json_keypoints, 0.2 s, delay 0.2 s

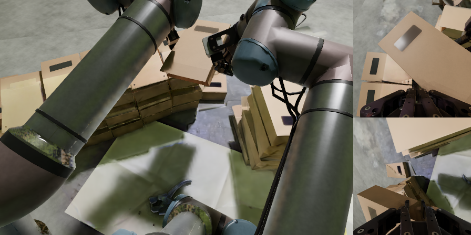R 435 -264 421, 46 14 -88, -83 42 -37, 30. L 536 -144 427, 8 -24 -97, -98 -18 -4, 1. Camera -46 -39 871, 57 -12 -81, -20 -98 0
{"right": {"points": [380.2, -280.8, 526.0, 455.8, -274.9, 429.7, 414.7, -254.0, 411.5]}, "left": {"points": [526.2, -115.7, 542.8, 525.5, -146.3, 426.3, 545.8, -142.5, 427.0]}}

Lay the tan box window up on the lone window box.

{"right": {"points": [399.2, -300.5, 527.9, 476.0, -293.2, 432.7, 434.4, -273.2, 413.7]}, "left": {"points": [540.8, -135.3, 545.0, 542.2, -166.6, 428.7, 562.0, -162.5, 429.6]}}
